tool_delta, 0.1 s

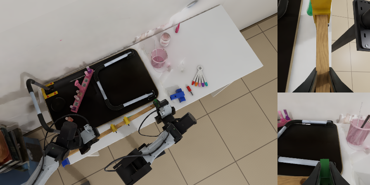R 88 1102 248, -47 28 83, 86 -5 51, 12. L -205 1136 77, 63 75 21, 49 -18 -85, 16. Camera 1249, 0 97 26, 100 0 0

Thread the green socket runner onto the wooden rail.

R495498501500498504496 L500500500500500500484
